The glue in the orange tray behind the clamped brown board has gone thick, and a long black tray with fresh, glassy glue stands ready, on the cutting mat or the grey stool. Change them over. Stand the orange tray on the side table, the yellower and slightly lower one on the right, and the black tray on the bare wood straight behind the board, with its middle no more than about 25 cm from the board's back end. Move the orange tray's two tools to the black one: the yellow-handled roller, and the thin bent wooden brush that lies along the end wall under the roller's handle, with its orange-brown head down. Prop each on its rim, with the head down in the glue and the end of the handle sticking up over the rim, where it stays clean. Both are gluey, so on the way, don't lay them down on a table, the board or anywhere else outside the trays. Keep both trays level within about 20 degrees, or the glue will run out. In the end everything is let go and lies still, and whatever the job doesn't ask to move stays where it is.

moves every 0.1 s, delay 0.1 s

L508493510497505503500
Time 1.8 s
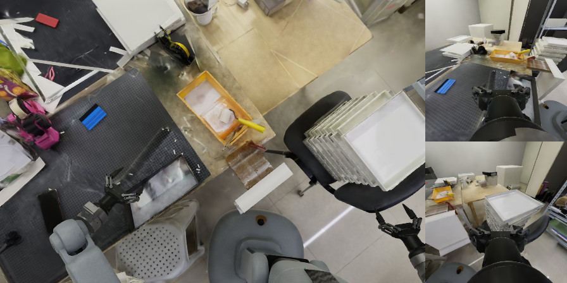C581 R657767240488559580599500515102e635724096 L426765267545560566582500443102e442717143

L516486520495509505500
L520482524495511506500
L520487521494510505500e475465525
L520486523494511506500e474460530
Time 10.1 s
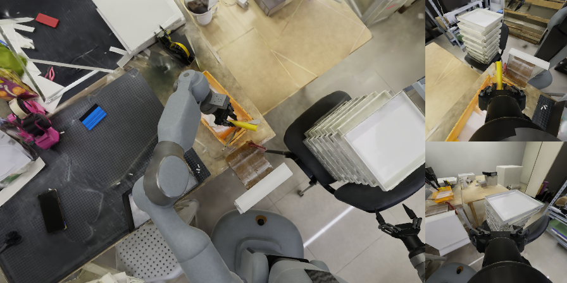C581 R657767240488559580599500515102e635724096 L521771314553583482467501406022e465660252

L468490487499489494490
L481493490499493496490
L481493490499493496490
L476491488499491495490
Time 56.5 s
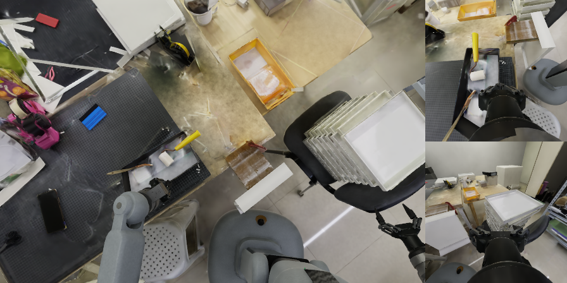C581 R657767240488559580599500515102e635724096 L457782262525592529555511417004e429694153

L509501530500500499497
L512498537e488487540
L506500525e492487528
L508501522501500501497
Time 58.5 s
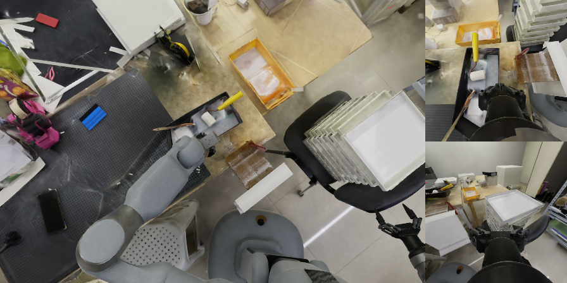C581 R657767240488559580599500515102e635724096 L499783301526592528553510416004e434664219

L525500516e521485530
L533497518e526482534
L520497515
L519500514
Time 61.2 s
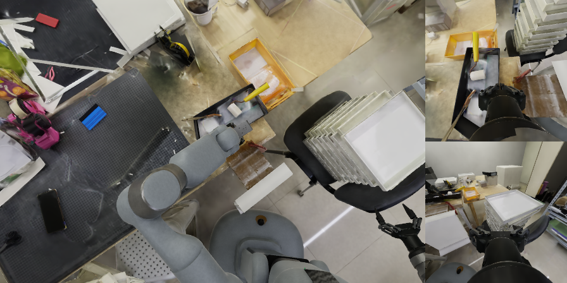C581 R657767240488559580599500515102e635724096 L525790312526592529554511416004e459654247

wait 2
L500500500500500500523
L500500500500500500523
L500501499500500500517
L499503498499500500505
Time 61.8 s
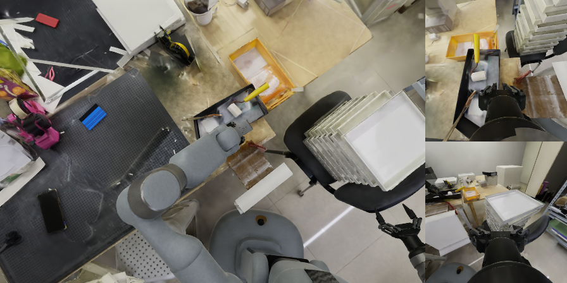C581 R657767240488559580599500515102e635724096 L526789313526592530554512416022e459654247

L499502498
L499502498
hold
L495484493
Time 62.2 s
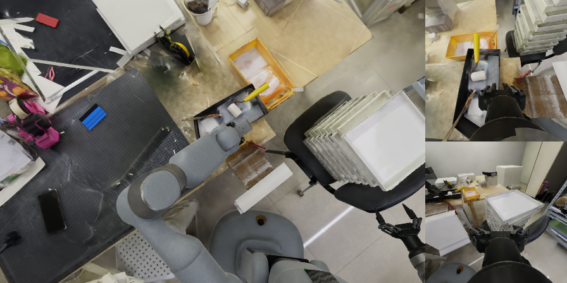C581 R657767240488559580599500515102e635724096 L525789312526592529554511416025e458653245

L490467489
L492456489
L494455487
L495450489e492465473
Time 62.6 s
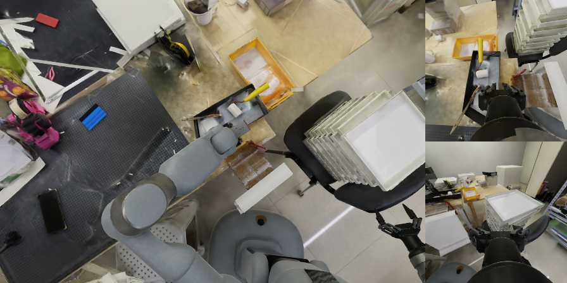C581 R657767240488559580599500515102e635724096 L521776309525592529554511417025e453647239

L496446491e497461472
L498467495
L500491497
L499503496
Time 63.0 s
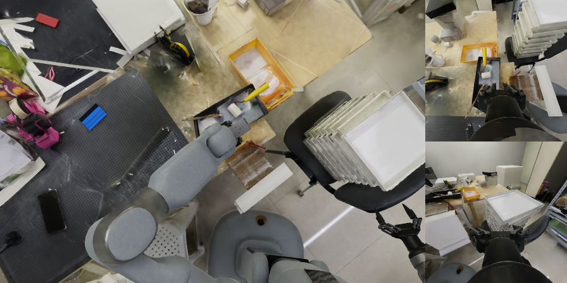C581 R657767240488559580599500515102e635724096 L520760307526592530554512416025e451636230

hold
hold
hold
hold
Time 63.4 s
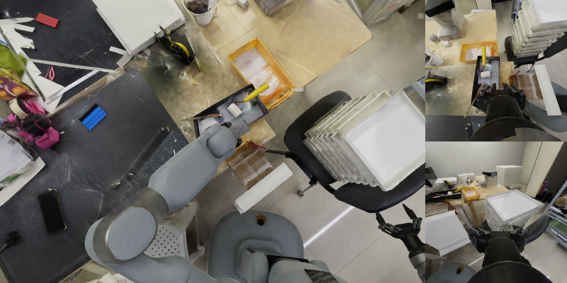C581 R657767240488559580599500515102e635724096 L520760306526592529554511416025e451636230

hold
hold
hold
hold
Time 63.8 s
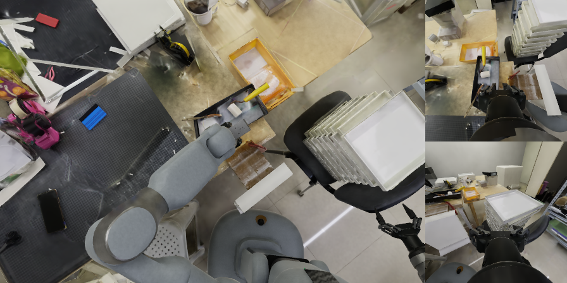C581 R657767240488559580599500515102e635724096 L520760306526592529554511416025e451636230

hold
hold
hold
hold
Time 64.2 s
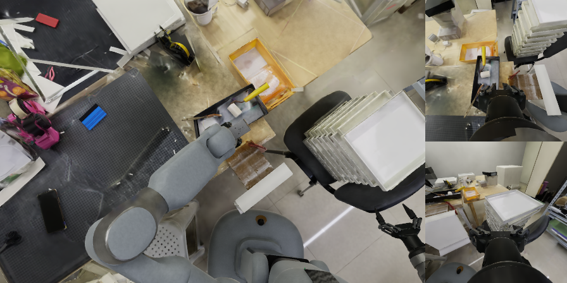C581 R657767240488559580599500515102e635724096 L520760306526592529554511416025e451636230

done
